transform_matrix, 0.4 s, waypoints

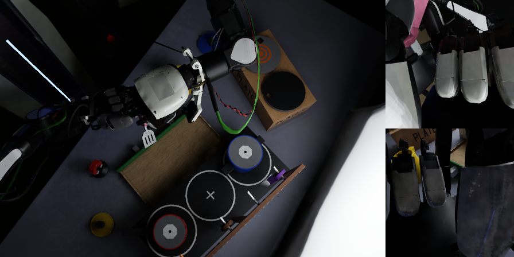R 302 39 145, 98 -10 17, -17 -88 45, 33, tips 45 100 69, 47 42 74, 22 74 7, 36 73 -8, 46 74 -26. L 313 48 175, -78 -14 -61, -19 -87 45, 14, tips 47 -88 63, 46 -47 67, 24 -71 8, 36 -69 -6, 50 -67 -21. Camera 542 -80 833, -16 23 -96, 82 58 0
right matrix: -0.106 -0.169 0.980 0.302 0.472 -0.876 -0.100 0.039 0.875 0.451 0.173 0.145; gripper: 0.033; thumb: 0.045 0.100 0.069; index: 0.047 0.042 0.074; middle: 0.022 0.074 0.007; ring: 0.036 0.073 -0.008; little: 0.046 0.074 -0.026
left matrix: 0.590 -0.195 -0.784 0.313 -0.470 -0.872 -0.137 0.048 -0.656 0.450 -0.606 0.175; gripper: 0.014; thumb: 0.047 -0.088 0.063; index: 0.046 -0.047 0.067; middle: 0.024 -0.071 0.008; ring: 0.036 -0.069 -0.006; little: 0.050 -0.067 -0.021

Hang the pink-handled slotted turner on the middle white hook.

right matrix: -0.138 -0.169 0.976 0.333 0.481 -0.873 -0.083 0.037 0.866 0.458 0.202 0.157; gripper: 0.029; index: 0.047 0.042 0.075
left matrix: 0.589 -0.195 -0.784 0.313 -0.472 -0.870 -0.139 0.047 -0.655 0.452 -0.605 0.175; gripper: 0.000
